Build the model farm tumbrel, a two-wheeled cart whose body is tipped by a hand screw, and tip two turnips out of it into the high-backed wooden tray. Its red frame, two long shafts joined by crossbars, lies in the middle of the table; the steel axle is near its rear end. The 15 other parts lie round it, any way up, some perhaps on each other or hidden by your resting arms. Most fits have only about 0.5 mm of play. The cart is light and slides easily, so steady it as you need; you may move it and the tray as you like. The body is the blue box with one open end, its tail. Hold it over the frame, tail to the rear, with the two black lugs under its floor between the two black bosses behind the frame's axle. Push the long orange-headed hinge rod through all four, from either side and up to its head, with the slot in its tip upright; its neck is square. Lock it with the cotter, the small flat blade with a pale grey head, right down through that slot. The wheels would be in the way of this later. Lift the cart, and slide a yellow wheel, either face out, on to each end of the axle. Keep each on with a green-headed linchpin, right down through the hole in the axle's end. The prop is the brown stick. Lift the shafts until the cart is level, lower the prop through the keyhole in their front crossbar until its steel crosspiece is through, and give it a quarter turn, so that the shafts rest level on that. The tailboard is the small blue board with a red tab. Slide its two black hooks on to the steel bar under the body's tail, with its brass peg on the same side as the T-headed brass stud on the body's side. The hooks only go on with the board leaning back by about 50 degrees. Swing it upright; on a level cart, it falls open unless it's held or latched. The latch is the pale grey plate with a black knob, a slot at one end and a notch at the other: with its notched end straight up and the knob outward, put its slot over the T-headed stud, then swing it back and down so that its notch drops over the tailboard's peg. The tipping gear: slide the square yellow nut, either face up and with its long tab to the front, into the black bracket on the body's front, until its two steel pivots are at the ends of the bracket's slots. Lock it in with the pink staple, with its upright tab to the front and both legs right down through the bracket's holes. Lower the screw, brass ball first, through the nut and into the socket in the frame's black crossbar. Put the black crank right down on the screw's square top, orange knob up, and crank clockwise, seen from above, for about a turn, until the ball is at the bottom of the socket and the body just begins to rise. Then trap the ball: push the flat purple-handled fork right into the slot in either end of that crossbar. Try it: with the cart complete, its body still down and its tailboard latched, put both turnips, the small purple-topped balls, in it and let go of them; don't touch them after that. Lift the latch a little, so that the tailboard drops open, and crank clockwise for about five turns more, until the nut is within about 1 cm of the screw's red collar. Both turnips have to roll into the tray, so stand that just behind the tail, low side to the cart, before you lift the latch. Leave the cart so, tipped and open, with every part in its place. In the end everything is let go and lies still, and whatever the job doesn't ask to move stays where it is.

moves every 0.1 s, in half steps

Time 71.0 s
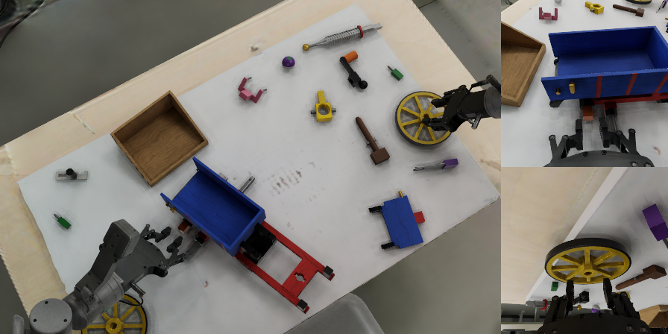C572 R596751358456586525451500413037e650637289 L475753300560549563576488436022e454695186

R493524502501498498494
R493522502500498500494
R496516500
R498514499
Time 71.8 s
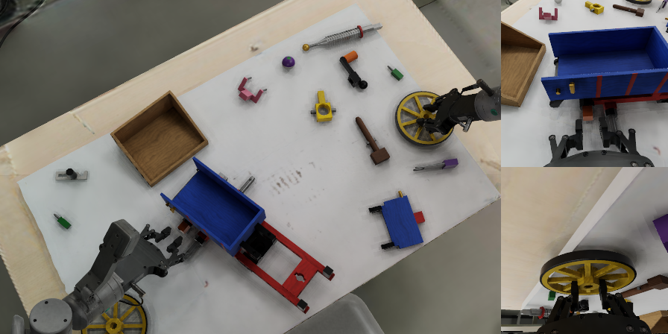C572 R594756359456586525451500413026e647639293 L475753300560549563576488436022e454695186

R503500499499500497487
R503500499501500498487
R501500498500500500488
R501494498
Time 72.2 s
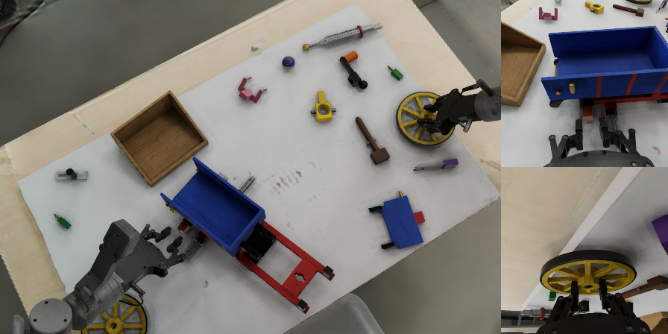C572 R595756358457587525451501413026e648639292 L475753300560549563576488436022e454695186

R500490500
R499478502
R497470503
R497462503
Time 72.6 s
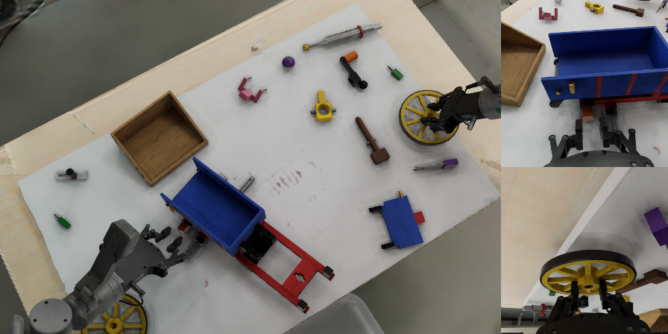C572 R595752358457587524451500413026e649638290 L475753300560549563576488436022e454695186

R496456505
R496470505
R496488505
hold
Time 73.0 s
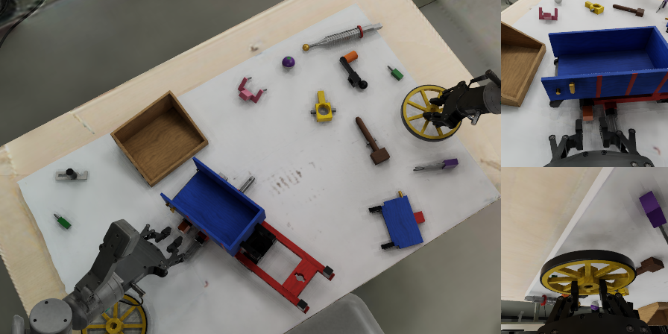C572 R595748358457587525451500413026e651637288 L475753300560549563576488436022e454695186

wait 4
R490492498497502507490 L500480500500502504500
R481486494493502512490 L502462501502504512500
R471480493487504516490 L503448503505508519500
R458478492484506524490 L506442502506512524500
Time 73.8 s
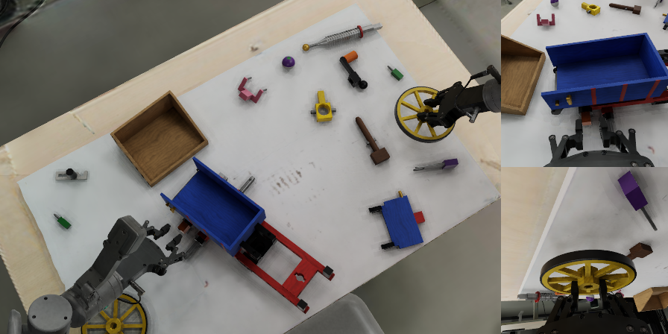C572 R590744356448583519450488414026e651637288 L475746300557554561574496433022e451692184

R442480490481504525490 L507446505506514528500
R435484485480504524490 L506452507505514530500
R451490487485502516490 L505466504503510520500
R454496486486500514490 L504470506503510519500
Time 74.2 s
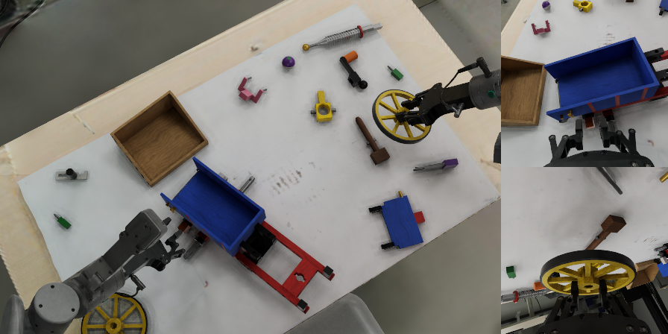C572 R578741354436576511451470418026e648638292 L476738300552563558568511427022e447688184

R439494485482502519490 L505474504504512523500
R439494485484502517490 L507472505503512520500
R440498483483500515490 L505478504502514518500
R435500480481500516490 L505478504503514520500
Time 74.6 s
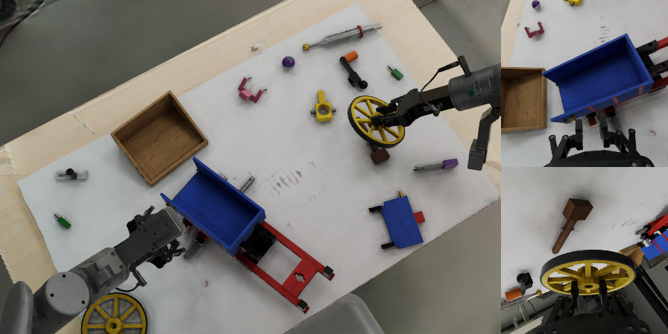C572 R565739351426567503455453424026e643640297 L477734301547570554558521422022e444686186

R431500479483500517490 L504478506503512520500
R433502478483500517490e475526520 L505480504503514520500
R433502478481500516490e470530520 L503482503503514520500
R432504477479500515490 L505482504501514520500
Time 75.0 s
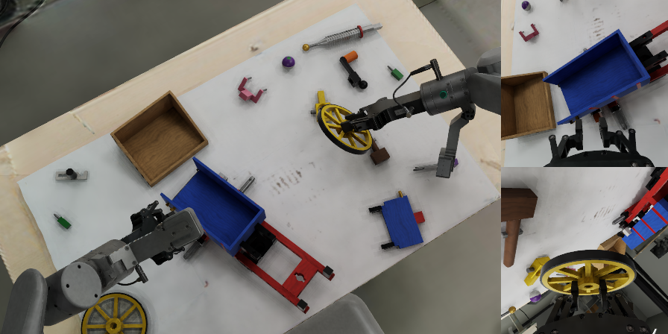C572 R551738347418557495461438432026e637645302 L477731301541576550547530417022e442683189

R459506484488498508490 L503488503499510513500
R459506484488498508490 L504486506502510512500
R443504482481500514490 L505488504500514517500
R427504473479498515490 L509484506501516520500
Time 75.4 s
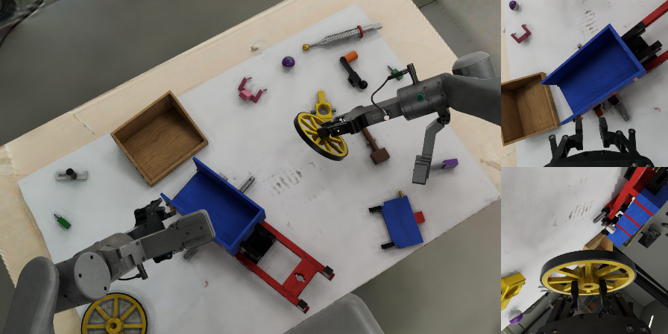C572 R540738343413548488468427439026e630649305 L478729301536581547536534413022e440681193

R431508473479498515490 L508484507501516520500
R433508473479496515490 L509488506499516519500
R439510476480496513490 L509486506500516517500
R438508473477496515490 L509488506499518519500e484466530
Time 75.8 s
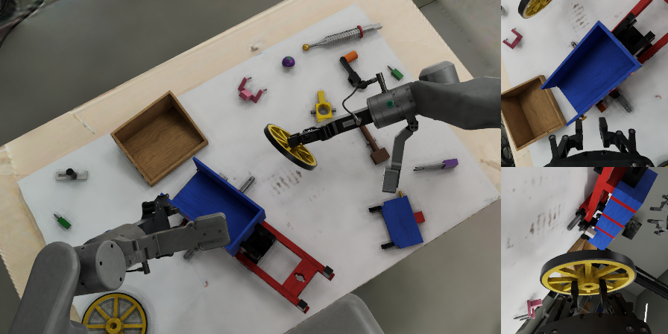C572 R526739339409536480478416451026e620657309 L479728301530586542521537409022e439677198

R435510470474496516490 L507488505498520521500e482460536
R448510475480496512490 L502488505499516519500
R458510477481496510490e460546493 L504492506498520521500
R459508477480496512490e455550489 L509494506497526525500
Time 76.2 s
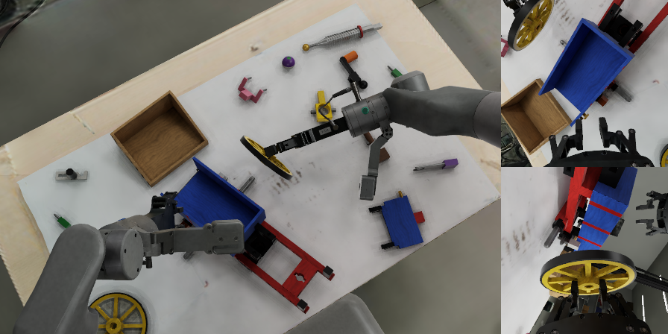C572 R516740334407523472488408464026e611665309 L480727302522591536501536407022e437671205

R472508483488498508490 L508492507495526524500e491452550
R491506494 L508494507493526523500e490444552
L501496509494528526500
L505500509492528525500
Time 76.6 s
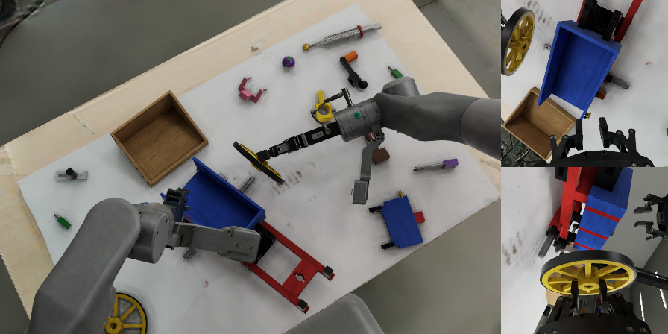C572 R514741332406520471490406467026e608668308 L481726302512595527477529407022e436663215

L506504507491526522500
L508506507491528522500e508448555
L506512507489528522500e509440558
L498512510490528524500
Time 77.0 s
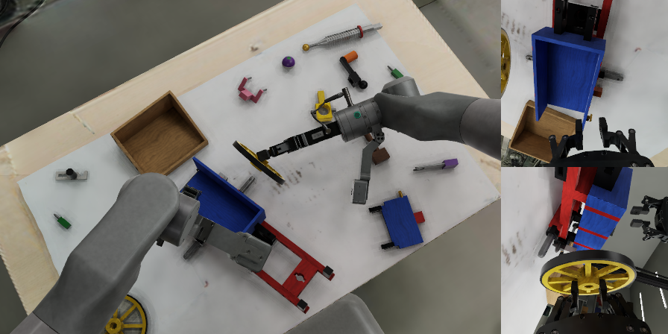C572 R514741333406520471490406467026e608668308 L483729303502598518455517412022e439656226

L503522508489528522500
L506524507489526517500
L502518505491516512500e519460540
L500514504495510507500e513454531
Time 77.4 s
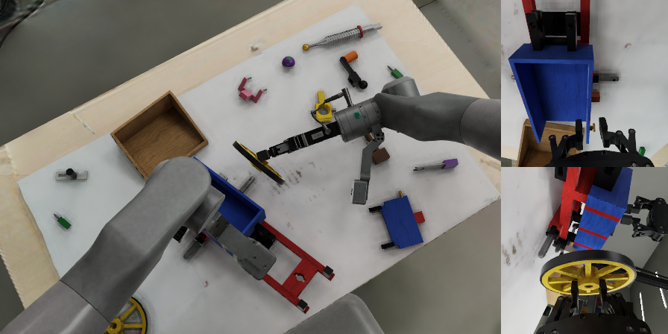C572 R514741332406520471490406467026e608668308 L484734303495599511441506420022e443651234

Re505508493 L491510507499508508500
Re505510493 L499512504498506506500
L501512503496504505500e513474520
R504502501 L501512503497504503500e513466522
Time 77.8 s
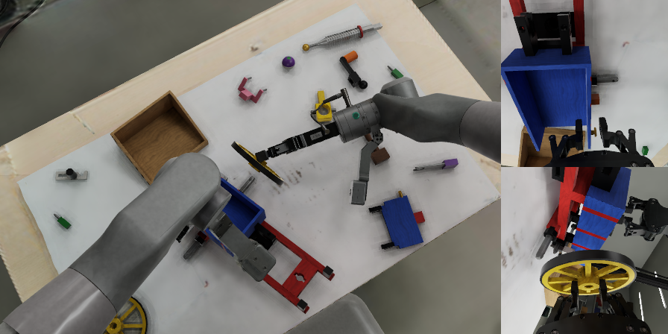C572 R513740332406520471490406467026e608669307 L485737303492599509438502422022e445647237

R504502501 L493506506500506506500
R504502501 L497508503498506506500
L501506503
Le506474511
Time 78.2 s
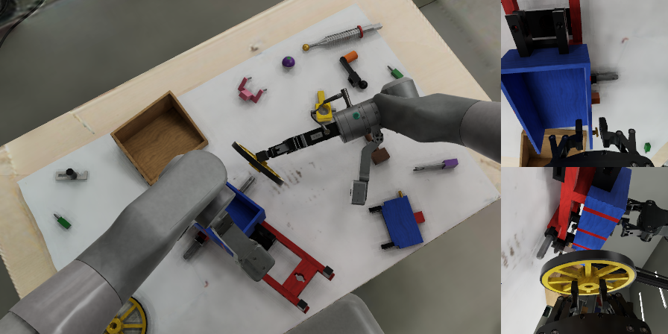C572 R513740332406520471490406467026e608669307 L485738304491599508435500424022e447645239

Le505474509
L491494505
L497498503
L499498504
L499498504
L499498504
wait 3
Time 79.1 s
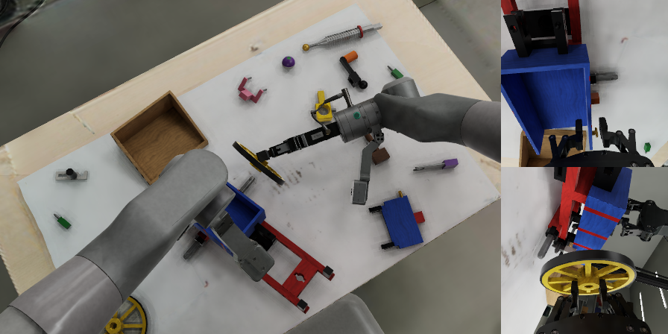C572 R513741332406520471490406467026e608669307 L484738304490599508435500424022e447642240

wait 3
L500510500502500501493
L500520500503500499493
L500528496501500498495
L497530497e509496510
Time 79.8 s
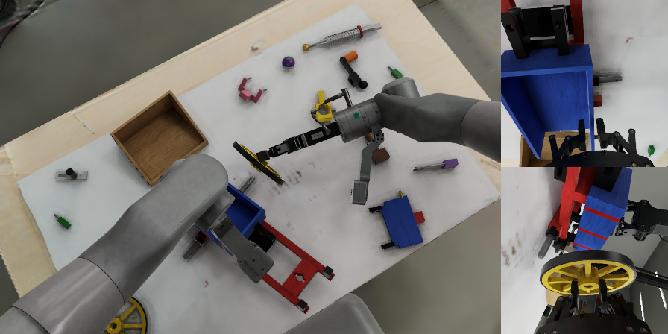C572 R513741332406520471490406467026e608669307 L484742305491599510435502424015e448643241

L497528497e512490513
L495520502
L497516501
L501514498
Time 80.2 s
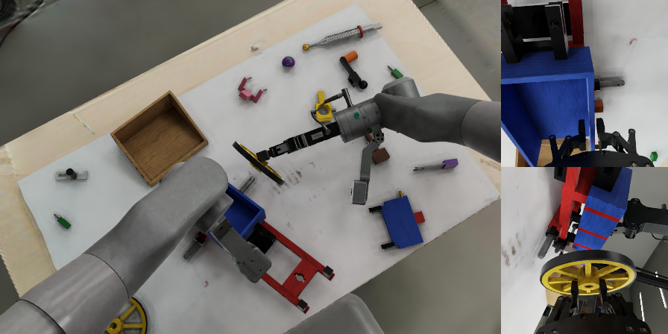C572 R513741332406520471490406467026e608669307 L483745305490599510435501424015e449643242

L501512496
L501510496
L501506496498500499486e506494507
L501504496498500499486e506492507
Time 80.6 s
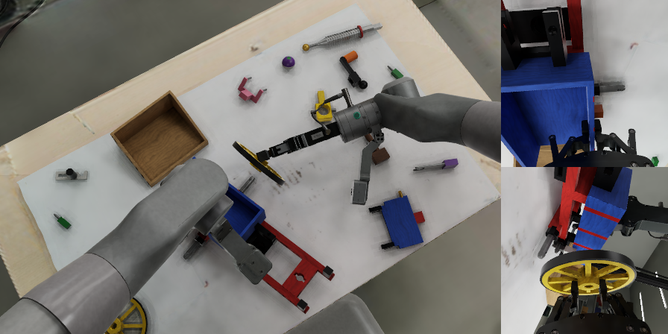C572 R513741332406520471490406467026e608669307 L484747304491599509435501424006e450643243

L497498501499500502494
hold
hold
hold
L498496499506500500496
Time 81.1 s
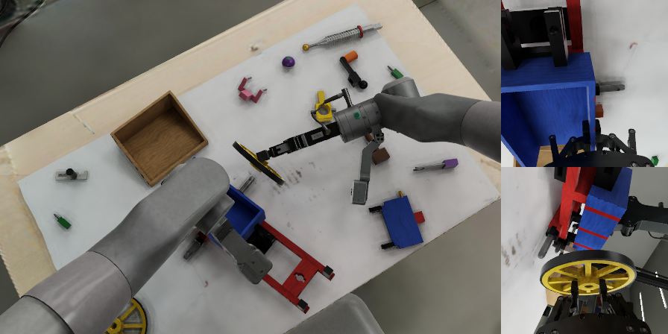C572 R513741332406520471490406467026e608669307 L484747304490599510435501424005e450642243

L497494497511500500496
L498494493513500499496
L498492493513500499496
L500492494513500499496
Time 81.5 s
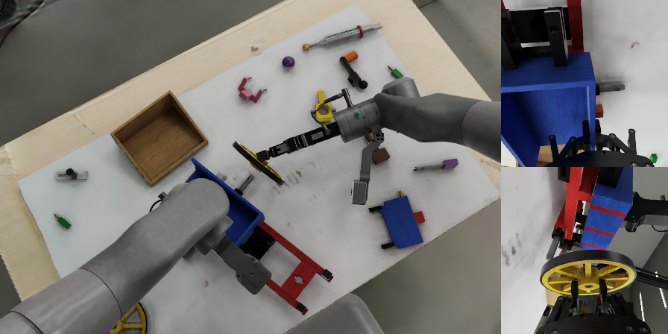C572 R513741332406520471490406467026e608669307 L483746303490598519435508424005e446641239

L500492494513500499496
L500492494514500497496
L500492494514500497496
L500492494513500499496
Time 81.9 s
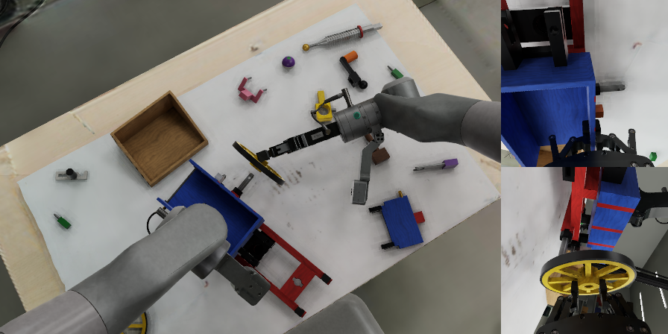C572 R513741332406520471490406467026e608669307 L483745302491596528436516425005e442640235

L500492494513500499496
L500492494513500499496
L500492494513500499496
L502490494514500497496
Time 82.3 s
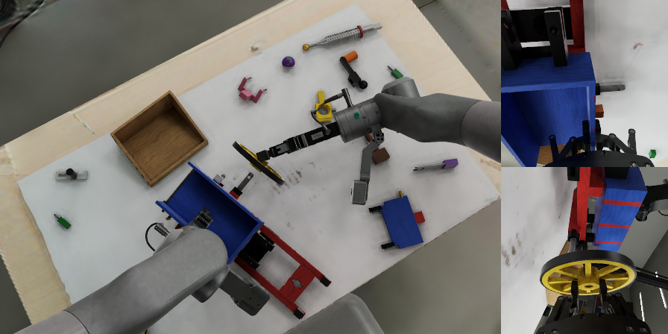C572 R513741332406520471490406467026e608669307 L483744301492592537436524427005e439640231

L502490494514500497496
L500492494513500499496
L502492494513500499496
L503496497509500499496
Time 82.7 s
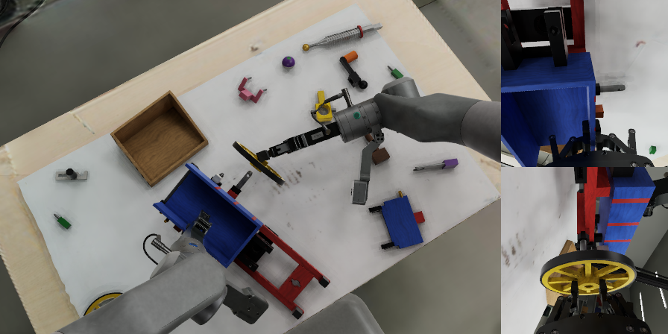C572 R513741332406520471490406467026e608669307 L482742300492589545436530429005e437640227

L503498497
L504498500
L506498500
L506498502
L504498501
L504498501
L506498502
L506498500
L504498501
L504498501
L506498502
L506498502
L504498501
L504498501
L506498502
L506498502
L504498501
L504498501
L506498502
L506498502
L504498501
L504498501
L506498502
L506498502
R497502501 L504498501
R496504500498500499490 L504498501
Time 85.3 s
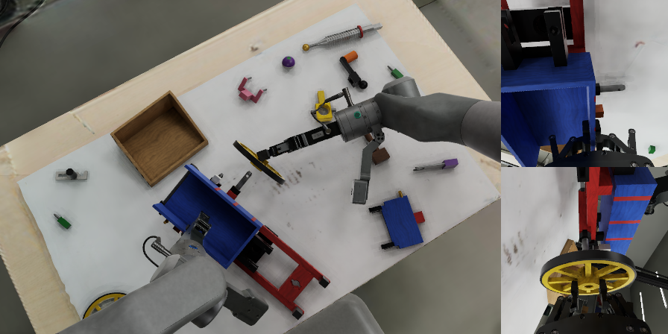C572 R514741333406520471489406467026e608669307 L482742299492589546436530429005e437640227

R491504494 L506498502
R488502491 L506498502
R491502490 L504498501
R491502490 L504498501
